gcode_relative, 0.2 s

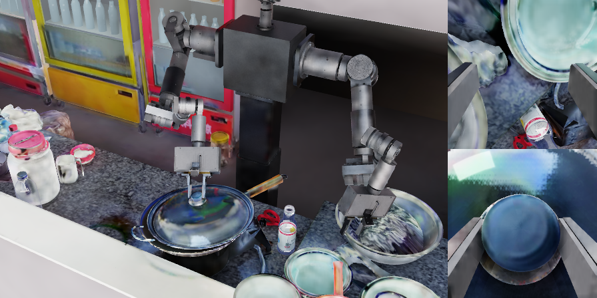R 596 37 296, 61 30 -74, 34 -94 -9, 39. L 514 542 284, 21 -22 -95, 68 -67 30, 51. Camera 1718 737 1381, -73 -39 -56, -47 88 0

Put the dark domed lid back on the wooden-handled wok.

T1 G91 G1 X0.3 Y-0.9 Z-5.3 A-0.1 B0.1 C0.1 S65.9
T2 G91 G1 X0.0 Y0.0 Z0.0 A0.0 B0.0 C0.0 S51.6
